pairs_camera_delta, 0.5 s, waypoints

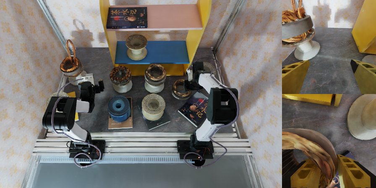R 315 -39 1032, 2 20 98, 99 -12 1, 31. L -315 -78 1031, -14 -62 78, 99 -13 7, 93. Camera 949, -1 -48 -87

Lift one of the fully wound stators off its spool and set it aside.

R: position x=-9 y=+14 z=+13 rotation rx=-3.7 ry=-1.7 rz=+0.0 grip=-31 | L: position x=+0 y=+0 z=+0
